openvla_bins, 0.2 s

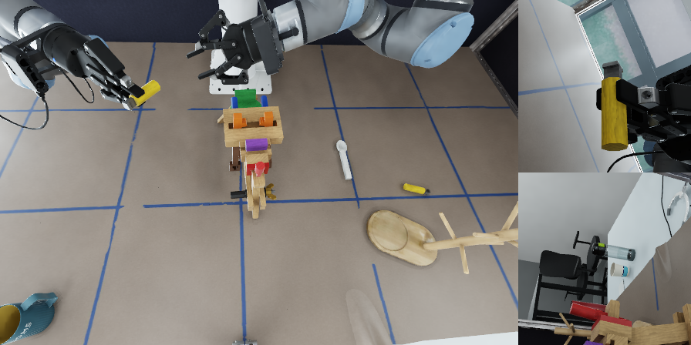R -243 -152 431, 82 57 6, -35 41 84, 22. L -129 -227 457, -94 26 21, -34 -69 -64, 42. Camera 703, 5 -41 -91

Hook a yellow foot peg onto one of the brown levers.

128 128 128 128 128 128 0 98 145 126 128 128 128 122
